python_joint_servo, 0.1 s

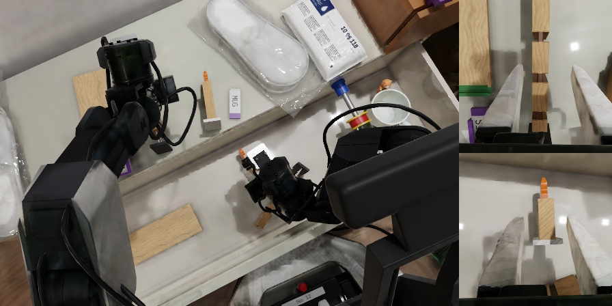R joints 46 149 -70 -60 -37 3, 343 14 -86, 63 13 -77, 20 -98 -1, 40. L joints -21 115 -105 13 17 -2, 538 168 108, 50 -6 -86, -13 -99 0, 44. Camera 251 119 762, 17 -7 -98, -40 -92 0
right.servo_j([0.804, 2.604, -1.230, -1.044, -0.641, 0.047])
right.gripper.move(0.040)
left.servo_j([-0.371, 2.000, -1.829, 0.222, 0.298, -0.037])
left.gripper.move(0.044)

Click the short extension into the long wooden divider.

right.servo_j([0.798, 2.602, -1.231, -1.044, -0.651, 0.046])
